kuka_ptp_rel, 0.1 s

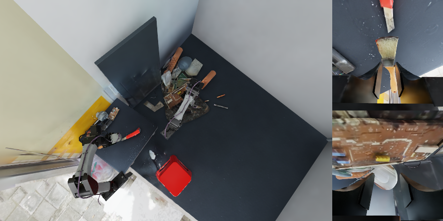R joints -76 154 74 -7 -23 109, 187 -655 148, 39 5 -92, 6 99 8, 56. L joints -35 101 72 -58 20 82, 248 108 425, -16 -30 -94, -89 45 0, 28. Camera -83 -146 1524, 19 -19 -96, -70 -71 0

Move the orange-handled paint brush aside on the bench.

R: GRIP(56.6)
L: PTP_REL {A1 0.70, A2 1.43, A3 1.74, A4 0.86, A5 -0.29, A6 -3.21}
L: GRIP(0.0)
